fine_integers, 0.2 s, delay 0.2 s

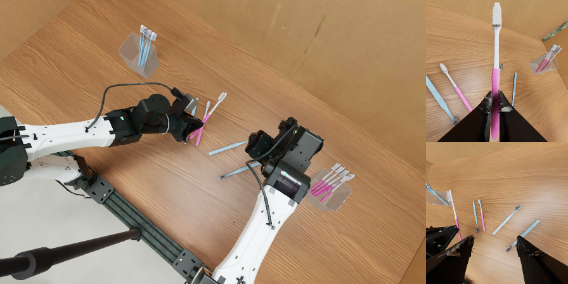R 401 -140 241, 37 48 -79, 18 -88 -45, 54. L 356 45 166, 65 -53 -55, -27 -83 48, 11. Camera 170 -147 946, 21 15 -97, 62 -79 1
40095,-14018,24087,-25821,-1196,-5597,5370,35632,4530,16605,23481,-796,10134,1118

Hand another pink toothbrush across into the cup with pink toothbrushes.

39799,-6374,24519,-24537,-1426,-3585,5398,35384,646,17893,21763,-2372,9894,0
